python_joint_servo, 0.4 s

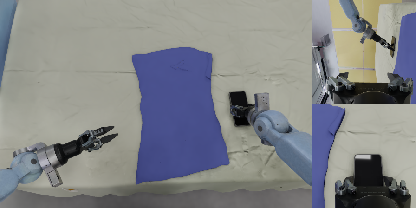R joints -5 28 -54 87 97 -26 25, 568 -363 9, 53 3 -85, 5 -100 0, 71. L joints 3 -19 72 -96 44 -24 -48, 421 115 210, 37 -93 0, 0 0 -100, 91. Camera 169 -9 1122, 35 -1 -94, -3 -100 0
right.servo_j([-0.091, 0.481, -0.944, 1.522, 1.690, -0.451, 0.431])
right.gripper.move(0.071)
left.servo_j([0.054, -0.334, 1.254, -1.675, 0.770, -0.423, -0.833])
left.gripper.move(0.091)

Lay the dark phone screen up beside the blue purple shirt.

right.servo_j([-0.088, 0.484, -0.944, 1.521, 1.690, -0.455, 0.437])
right.gripper.move(0.086)
left.gripper.move(0.092)
